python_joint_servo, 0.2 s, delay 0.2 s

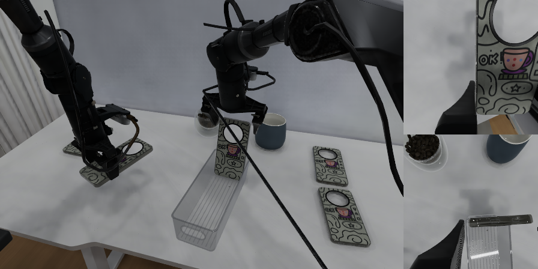R joints 39 139 -111 -23 53 61, 453 -18 160, 36 -7 -93, -18 -98 0, 98. L joints -4 112 -43 -13 20 34, 286 257 103, 6 -10 -99, -47 -88 6, 80. Camera -158 -91 516, 82 21 -54, 25 -97 0
right.servo_j([0.673, 2.430, -1.942, -0.394, 0.924, 1.067])
right.gripper.move(0.098)
left.servo_j([-0.063, 1.953, -0.750, -0.232, 0.344, 0.601])
left.gripper.move(0.080)

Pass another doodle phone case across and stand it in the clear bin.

right.servo_j([0.688, 2.220, -1.751, -0.086, 0.960, 1.241])
left.servo_j([-0.264, 1.676, -0.670, -0.625, 0.493, 1.493])
left.gripper.move(0.069)
